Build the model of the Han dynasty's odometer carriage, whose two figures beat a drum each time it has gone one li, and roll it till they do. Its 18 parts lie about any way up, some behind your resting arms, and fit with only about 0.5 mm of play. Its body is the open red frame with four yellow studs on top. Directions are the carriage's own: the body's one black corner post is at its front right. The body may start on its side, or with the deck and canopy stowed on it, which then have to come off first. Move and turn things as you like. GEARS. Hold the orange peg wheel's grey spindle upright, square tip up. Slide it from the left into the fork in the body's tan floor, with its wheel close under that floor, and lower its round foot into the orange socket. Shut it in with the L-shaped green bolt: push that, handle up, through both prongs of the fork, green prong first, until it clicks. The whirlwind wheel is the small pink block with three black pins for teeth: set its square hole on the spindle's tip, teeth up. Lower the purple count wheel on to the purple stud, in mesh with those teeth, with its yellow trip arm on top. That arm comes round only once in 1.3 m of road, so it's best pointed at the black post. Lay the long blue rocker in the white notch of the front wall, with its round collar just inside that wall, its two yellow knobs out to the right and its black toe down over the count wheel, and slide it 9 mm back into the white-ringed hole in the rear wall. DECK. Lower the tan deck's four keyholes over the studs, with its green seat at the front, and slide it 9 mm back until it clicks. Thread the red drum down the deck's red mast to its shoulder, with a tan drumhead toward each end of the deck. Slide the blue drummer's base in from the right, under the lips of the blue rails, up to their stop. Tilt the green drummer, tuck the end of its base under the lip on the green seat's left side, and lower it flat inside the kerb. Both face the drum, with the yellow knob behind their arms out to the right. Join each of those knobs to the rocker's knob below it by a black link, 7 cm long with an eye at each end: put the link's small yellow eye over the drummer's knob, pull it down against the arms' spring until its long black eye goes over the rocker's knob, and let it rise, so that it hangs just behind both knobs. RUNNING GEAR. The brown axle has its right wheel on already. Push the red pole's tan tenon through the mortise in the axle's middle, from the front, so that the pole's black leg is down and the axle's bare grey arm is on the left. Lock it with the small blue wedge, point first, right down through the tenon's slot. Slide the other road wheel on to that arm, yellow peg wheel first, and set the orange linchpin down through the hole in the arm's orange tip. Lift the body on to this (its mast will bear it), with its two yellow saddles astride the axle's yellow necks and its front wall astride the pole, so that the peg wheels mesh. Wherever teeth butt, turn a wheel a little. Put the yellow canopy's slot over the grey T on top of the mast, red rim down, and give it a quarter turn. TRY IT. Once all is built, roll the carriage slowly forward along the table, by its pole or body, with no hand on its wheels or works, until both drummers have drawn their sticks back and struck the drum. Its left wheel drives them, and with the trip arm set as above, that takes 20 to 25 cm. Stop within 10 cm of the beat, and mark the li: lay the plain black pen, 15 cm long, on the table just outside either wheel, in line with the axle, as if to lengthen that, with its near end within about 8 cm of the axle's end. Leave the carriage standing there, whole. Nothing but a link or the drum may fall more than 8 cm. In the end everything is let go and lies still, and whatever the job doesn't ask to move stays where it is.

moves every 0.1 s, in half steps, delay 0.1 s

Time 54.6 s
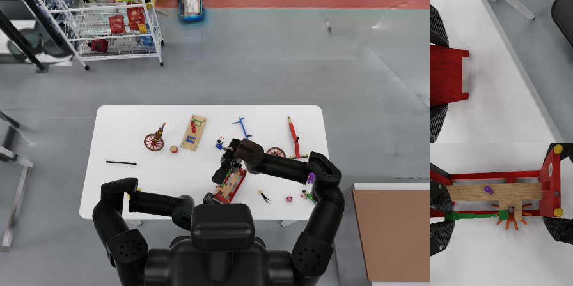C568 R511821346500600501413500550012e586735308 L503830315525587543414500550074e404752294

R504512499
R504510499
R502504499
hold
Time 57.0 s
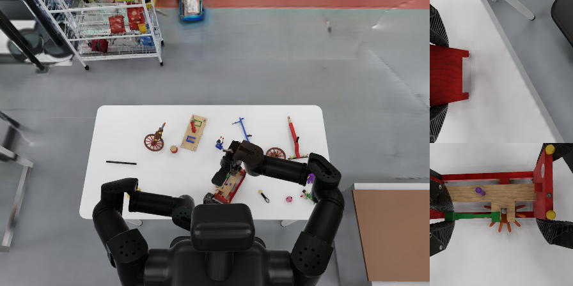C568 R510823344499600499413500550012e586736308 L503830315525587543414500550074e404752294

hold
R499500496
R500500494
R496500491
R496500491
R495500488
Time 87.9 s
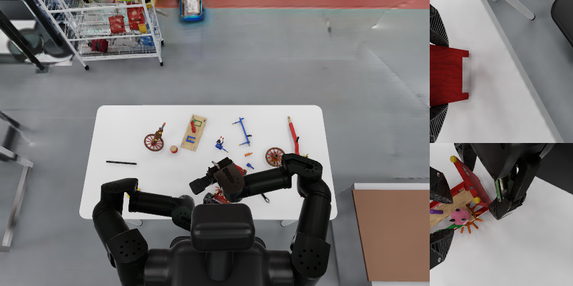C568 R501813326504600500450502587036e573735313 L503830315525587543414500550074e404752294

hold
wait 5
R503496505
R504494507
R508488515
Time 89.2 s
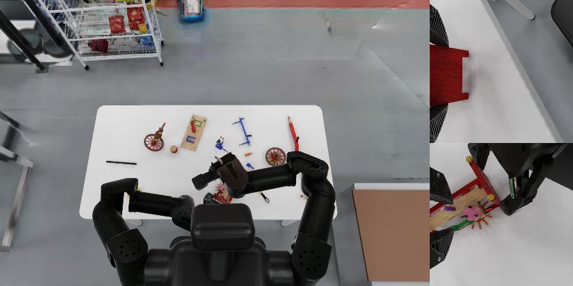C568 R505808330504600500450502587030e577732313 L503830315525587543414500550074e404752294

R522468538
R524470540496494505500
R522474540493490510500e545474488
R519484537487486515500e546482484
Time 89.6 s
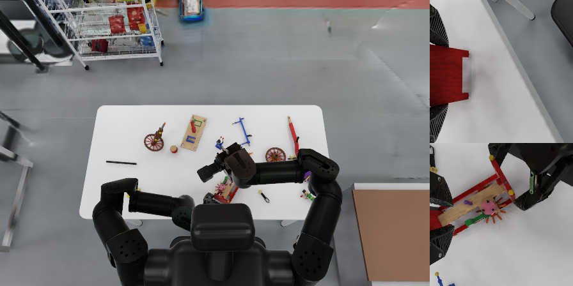C568 R508803336502600497447503585027e582729312 L503830315525587543414500550074e404752294

R513490533484478518500
R510502530482478520500
R508508523482480520500
R505512520482478520500
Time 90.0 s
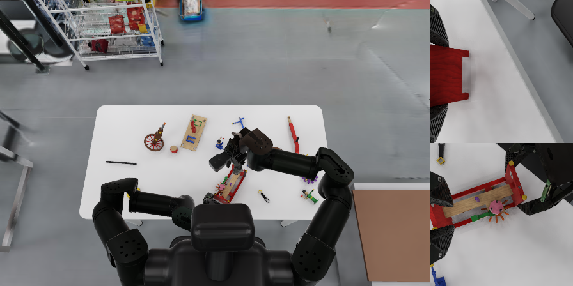C568 R511801341491598485433505574027e590727309 L503830315525587543414500550074e404752294

R503514518482478518500
R502518515482478518500
R497518510482478520500
R500522508483482516500
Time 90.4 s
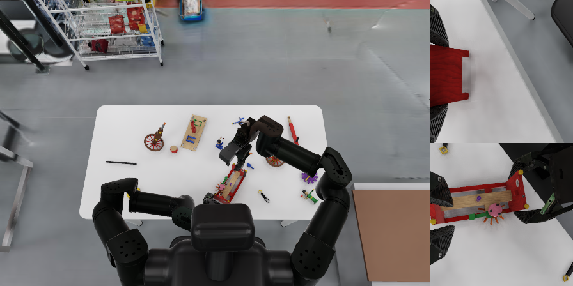C568 R511804344481593470421504561027e588730309 L503830315525587543414500550074e404752294

R496522505486486513500
R496516501491490510500
R496514499494494507500
R495514496496496505500e486496506
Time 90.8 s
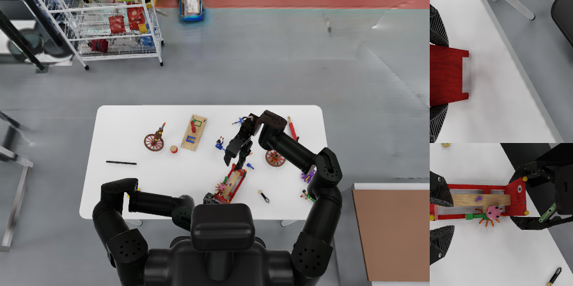C568 R511807345477589460415502552027e583733310 L503830315525587543414500550074e404752294

R493514494497496503500e488494507
R499514496498494501500
R497510497
R499508498
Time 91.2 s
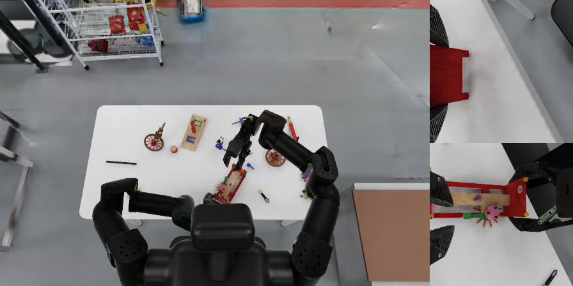C568 R510809345476587458413500550027e581733311 L503830315525587543414500550074e404752294

R499504496
R499504496
R499504496
R499504498
hold
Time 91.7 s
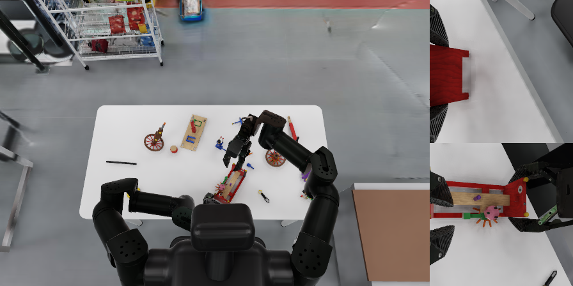C568 R510810344476587457413500550027e580733311 L503830315525587543414500550074e404752294

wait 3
R496514493
R492528485
R490538478
R489534480
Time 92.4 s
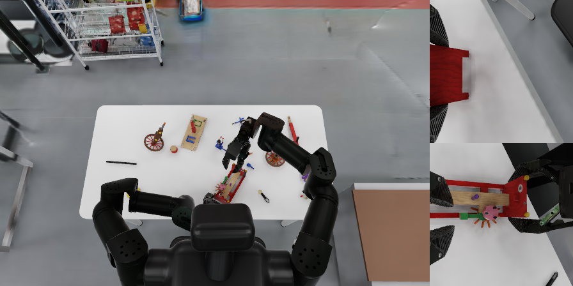C568 R509813342476587457413500550027e580735311 L503830315525587543414500550074e404752294

R490528483
R495516490
R496514493
R495514494
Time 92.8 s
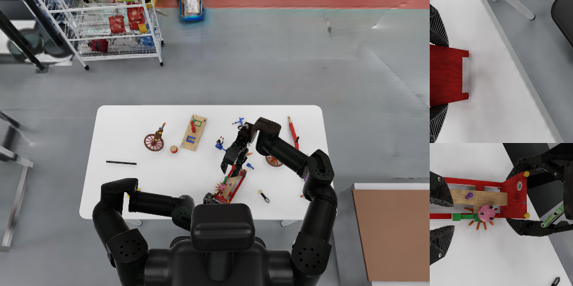C568 R507818339476587457413500549027e580737310 L503830315525587543414500550074e404752294

R496516493
R495514494
R497510497
R497510497
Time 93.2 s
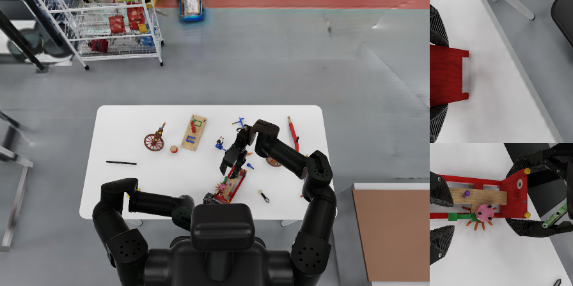C568 R506821338476587457413500549027e579738310 L503830315525587543414500550074e404752294

R497512495
R497510495
R499506498498500499474
R500502500500500500474
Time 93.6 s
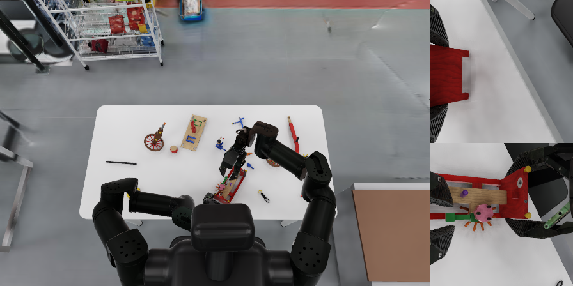C568 R506823337476587457413501549023e579739309 L503830315525587543414500550074e404752294

R500500500500500500481
R500498500500500500490
R500500500500502500490
R500500500500500500490
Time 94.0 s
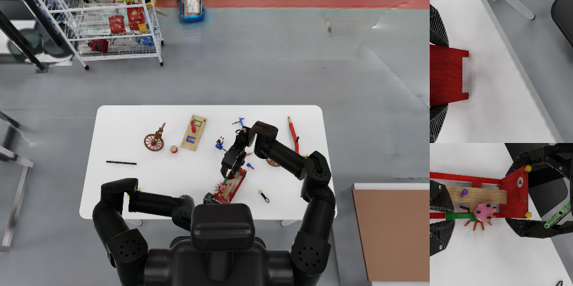C568 R506823337476587457413501549011e578739309 L503830315525587543414500550074e404752294

hold
hold
hold
hold
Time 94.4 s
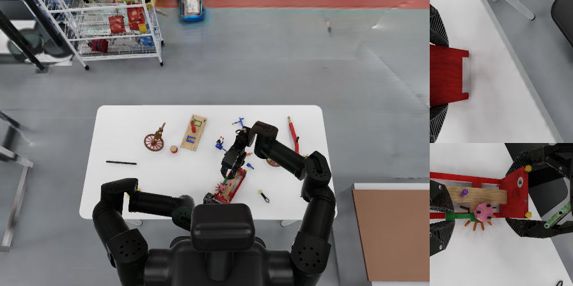C568 R506823337476587457413501549011e579739309 L503830315525587543414500550074e404752294

hold
R499500498
R497500495
R497502495
R497502495
R497500495
R497500495
R497502495
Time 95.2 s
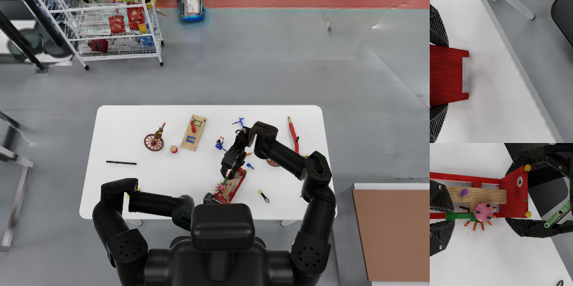C568 R506823337476587457413501550011e579739309 L503830315525587543414500550074e404752294

R497502495
R497500495
R497500495
R497502495
R497502495
R497500495
R499500496
R499500496
R499502498
R499502498
R499500498500500500514
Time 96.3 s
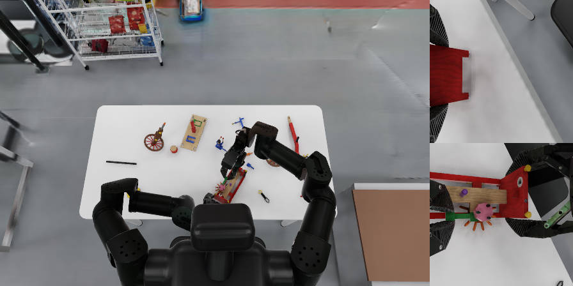C568 R506823337476587457413501549011e579739309 L503830314525587543414500550074e404752294

R499500498500500500509
R499500498500500500506
R502500507
R502498509
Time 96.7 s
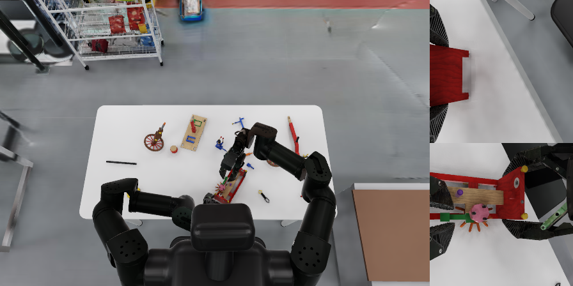C568 R505823335476587456413501549019e579739309 L503830314525587543414500550074e404752294

R502498507
R501498504
R502490507
R505484510
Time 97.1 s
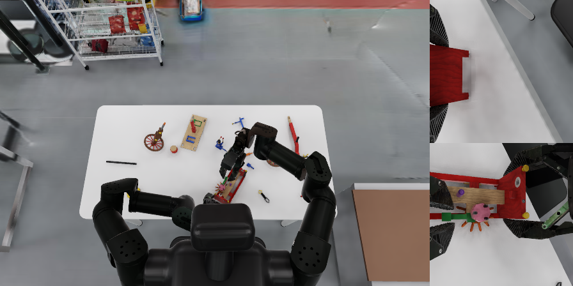C568 R505823336476587457413501549019e579739309 L503830314525587543414500550074e404752294

R508474515
R510468517
R510460522
R514456523
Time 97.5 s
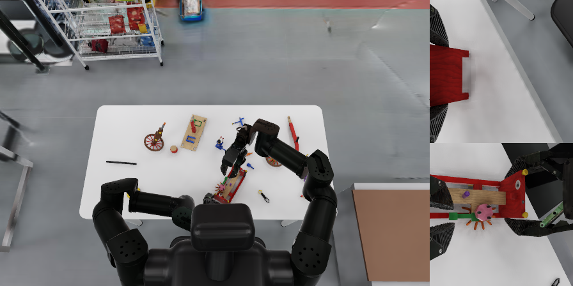C568 R507818339477587457413501549019e580737310 L503830314525587543414500550074e404752294

R508470515
R502490507
hold
hold
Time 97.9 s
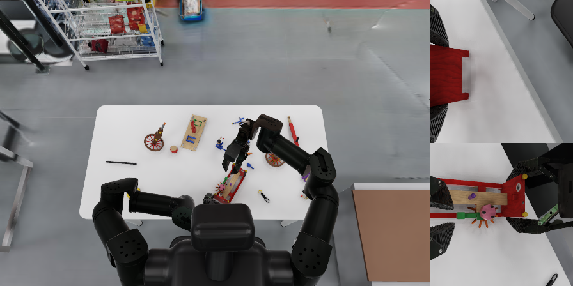C568 R508813341476587457413501549019e582734310 L503830314525587543414500550074e404752294

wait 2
R512482501501502498500
R522466504501506496500
R543460496505512491500
R555464483508518488500
R554470480509516490500
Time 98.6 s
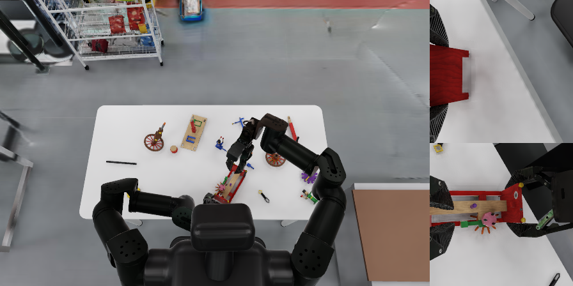C568 R514808340478589460417504555019e588731308 L503830314525587543414500550074e404752294

R557480477510514488511
R562484474508516486511
R567484471508518486509
R568488474510520486500
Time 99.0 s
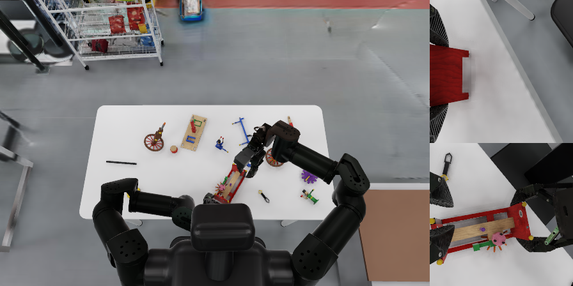C568 R528803335482593469426508567028e603725300 L503830314525587543414500550074e404752294

R569492476510520486500
R569492478508518486500
R570494483508518486500
R573496486510520486500
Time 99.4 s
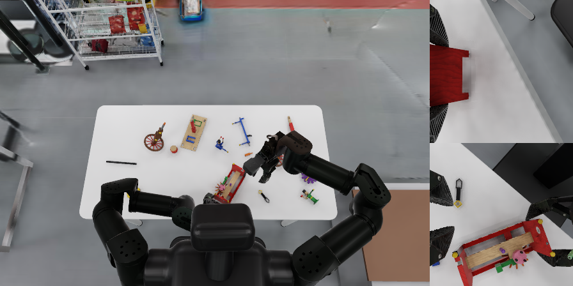C568 R540802331487596476436510576029e612721291 L503830314525587543414500550074e404752294

R570498487510518486500
R569498491508518486500
R570500495508520486500
R568502497508520486500
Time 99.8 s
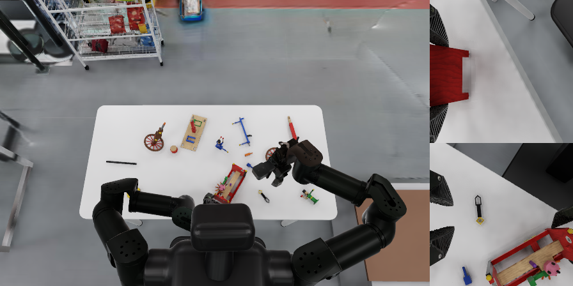C568 R556801329495599484450511586029e619718282 L503830314525587543414500550074e404752294

R568502501508518486500
R573504506509520484500
R571504508508520486500e513504468
R566506511508518486500e512506474
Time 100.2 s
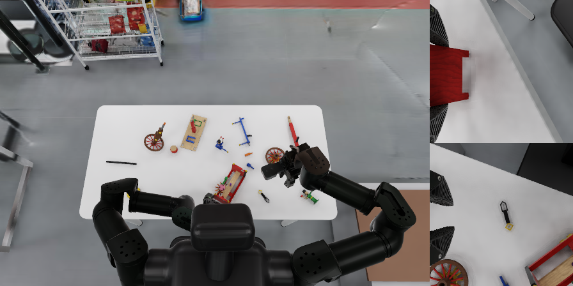C568 R569802330503599490462510592029e622717276 L503830314525587543414500550074e404752294

R568508515508520486500
R566508517508520486500
R569512522508520486500
R568516526508520486500
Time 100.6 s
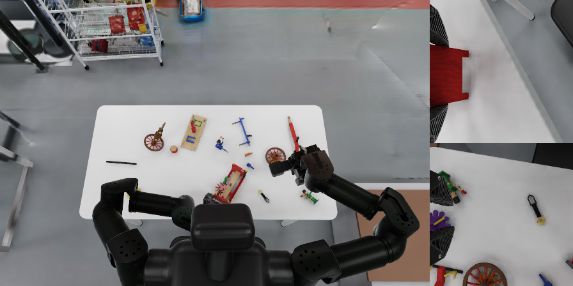C568 R582803334512599495475508597029e624717272 L503830314525587543414500550074e404752294

R569518528508520486500
R539512515504510493500
R529514515504508493500
R534516520505512491500
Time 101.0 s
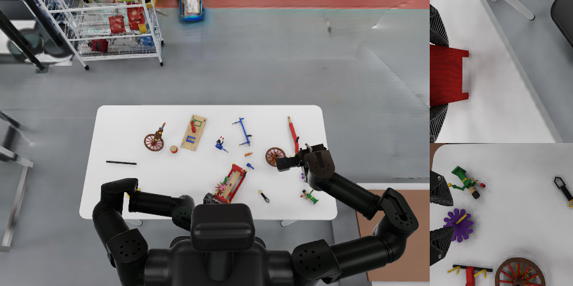C568 R593805339519598498486504599029e624718272 L503830314525587543414500550074e404752294

R536518521505512491500
R529516517504508493500
R520512510501506496500
R515512506501504498500
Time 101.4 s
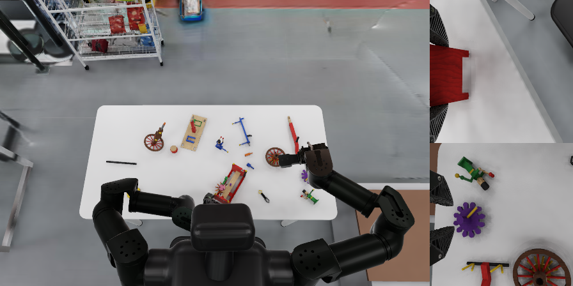C568 R599808343524597499494502600029e623719274 L503830314525587543414500550074e404752294

R510514507
R509514505501502498500
R508514502
R510512503501502498500
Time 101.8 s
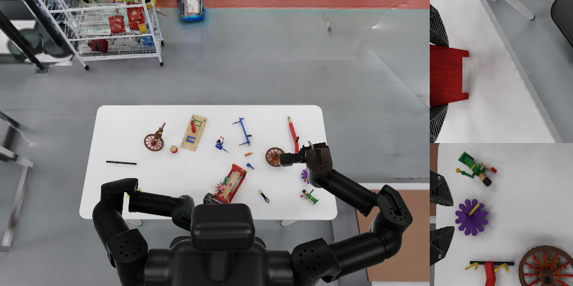C568 R601810344525597500495502600029e622720275 L503830314525587543414500550074e404752294

R510512503
R507512504501502498500
R504508501
R502504501
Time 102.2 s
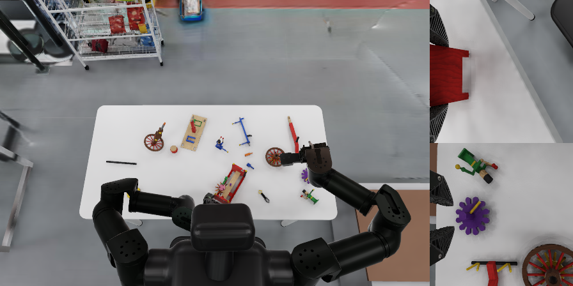C568 R602812344526597499497502600029e622721276 L503830314525587543414500550074e404752294

hold
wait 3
R506518500
R511532499502500499500
R512542495
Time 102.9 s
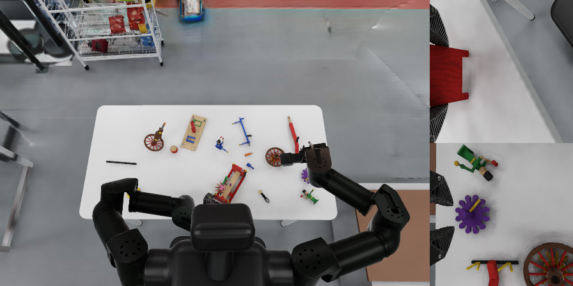C568 R603814345526596501497500600029e622721276 L503830314525587543414500550074e404752294

R510540495
R509534496
R505518497
R503516497
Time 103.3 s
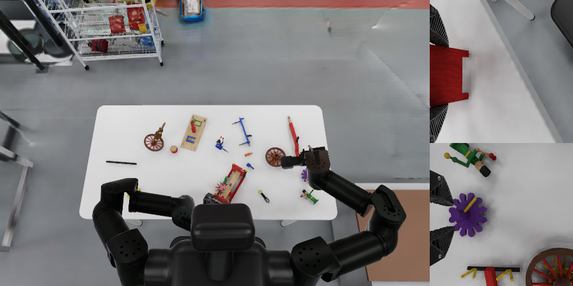C568 R605821345527596501497500600029e621723276 L503830314525587543414500550074e404752294

R502516499
R503518497
R502516499
R502512499
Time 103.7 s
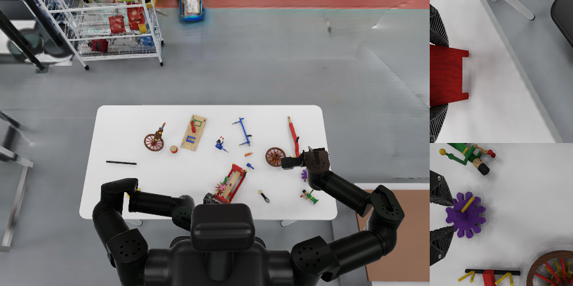C568 R606824345527596501497500600029e621724277 L503830314525587543414500550074e404752294

R503512497
R502512499
R501512496
R501506498499500502471
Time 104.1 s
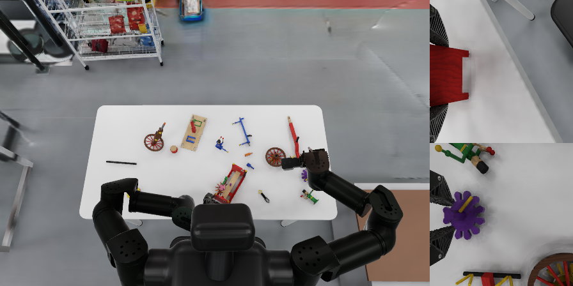C568 R607826345527596501497500600029e620725277 L503830314525587543414500550074e404752294

R499504498498500501471
R501500498500502500479
R500500500500502500486
R498500499500500500486
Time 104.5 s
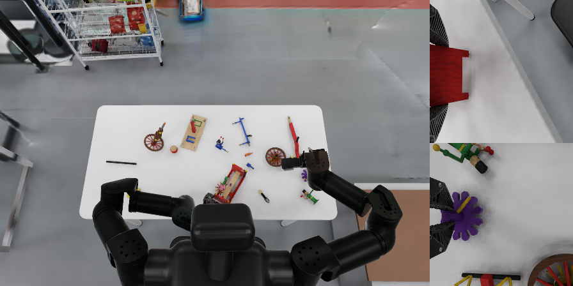C568 R607827345526596500497500600016e620725277 L503830314525587543414500550074e404752294

R500500500500500500486
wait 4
R500494500
R500490500
R500480500
R501472502
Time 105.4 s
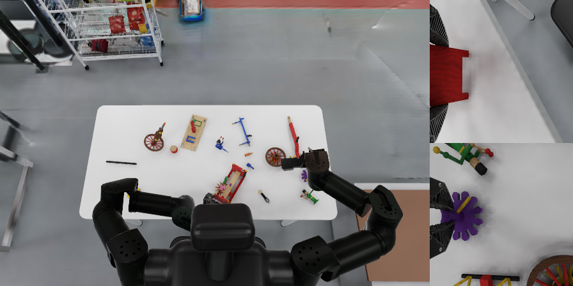C568 R606826344526597500497501600016e621724276 L503830314525587543414500550074e404752294

R497460503500494500490
R493452504502490501490
R486450504502478499490
R479454502502468499490
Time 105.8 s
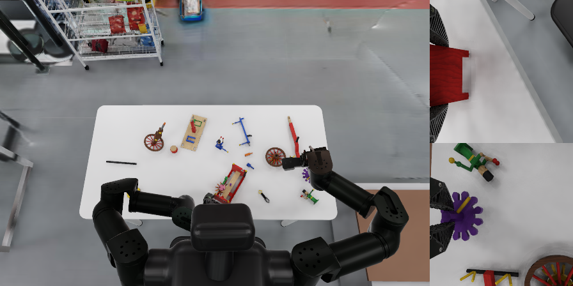C568 R604817344526596502488501599016e623721274 L503830314525587543414500550074e404752294

R473458499502464501490
R472462496500462500490
R468464497500462500490
R466466496500464500490
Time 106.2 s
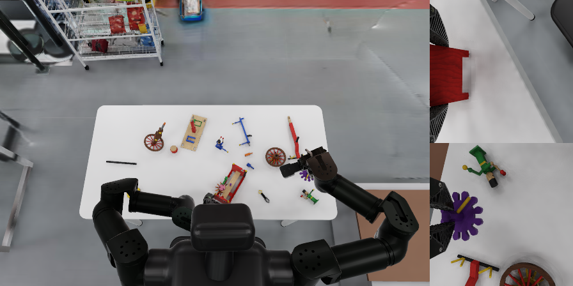C568 R598810343524597509462501592016e625718269 L503830314525587543414500550074e404752294

R466468496501464498490
R465468498502462499490
R463470500502462501490
R462470502502464501490
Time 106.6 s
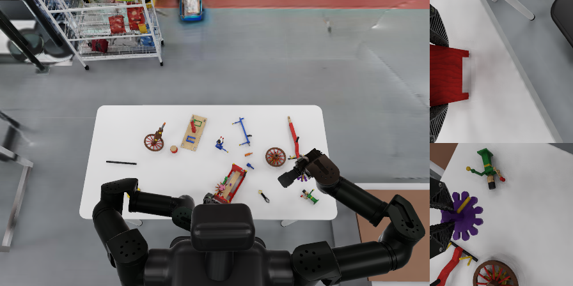C568 R590805341521597515438502578016e626715267 L503830314525587543414500550074e404752294

R460472501502464501490
R461474499502462501490
R461476499502462501490
R460478501502462499490
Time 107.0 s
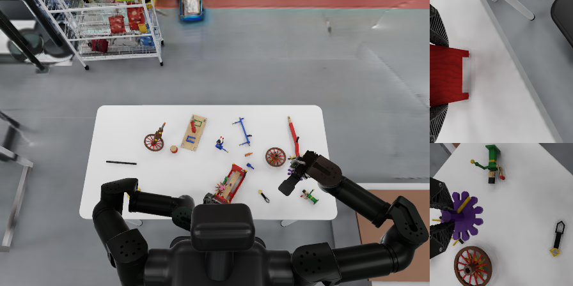C568 R583801340516597519421502561016e626714266 L503830314525587543414500550074e404752294

R460478501502464499490
R456480500502462501490
R456480502504462501490
R456482502502462501490
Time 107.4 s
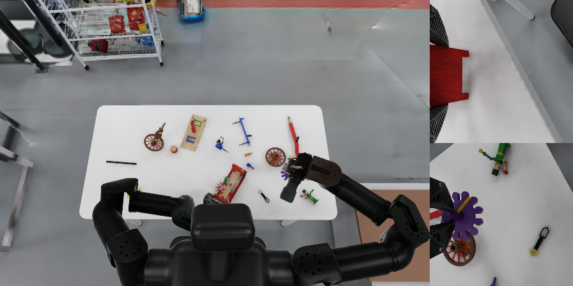C568 R574798339511597523407501538016e626713267 L503830314525587543414500550074e404752294

R454482499502462501490e494510515
R456484502502462501490e493512517
R457490498502464501490
R457490498502464501490
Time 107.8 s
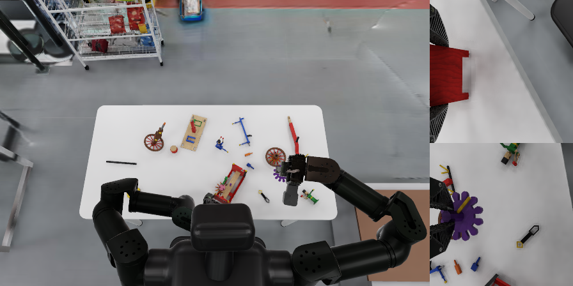C568 R565795338504597525401501510016e625714270 L503830314525587543414500550074e404752294

R457488498500462500490
R456488502502462501490
R456490502502464501490
R456492500502464501490
